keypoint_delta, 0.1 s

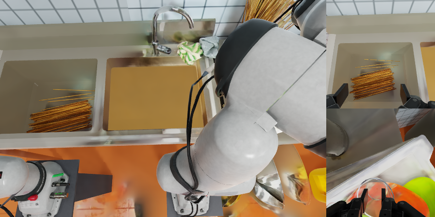R 548 644 426, 10 99 7, 96 -8 -27, 27. L -564 493 343, -1 89 45, 100 1 1, 90. Camera 882, 0 94 35, 100 0 0

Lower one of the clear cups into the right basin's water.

R451433495493501496502501493
